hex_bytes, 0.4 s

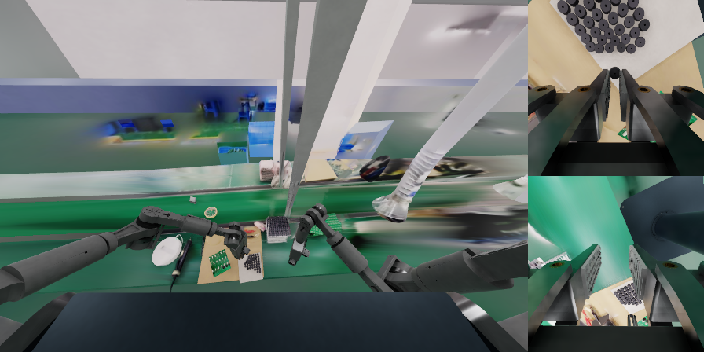R 144 766 255, 0 100 0, -39 0 -92, 29. L -119 899 312, 0 100 0, -44 0 -90, 9. Base. Camera 956, 0 68 73, 100 -1 0

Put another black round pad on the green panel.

8008008008008008009F85CEAAE8B77EA7F94FFED48008007EF
